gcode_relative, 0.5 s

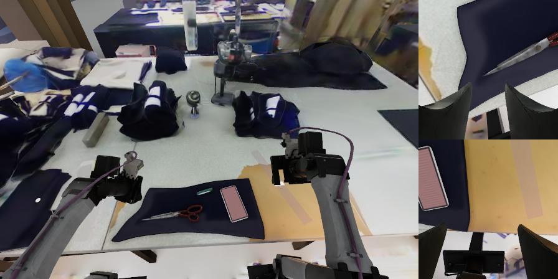R 271 -352 258, 50 0 -86, -2 -100 0, 87. L 289 236 182, 44 -28 -85, -41 -91 8, 39. Camera -48 -41 853, 68 -5 -73, -8 -100 -1

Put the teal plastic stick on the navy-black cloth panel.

T1 G91 G1 X0.0 Y0.0 Z0.0 A0.0 B0.0 C0.0 S87.0
T2 G91 G1 X-22.8 Y100.7 Z41.9 A5.8 B4.7 C19.8 S40.1
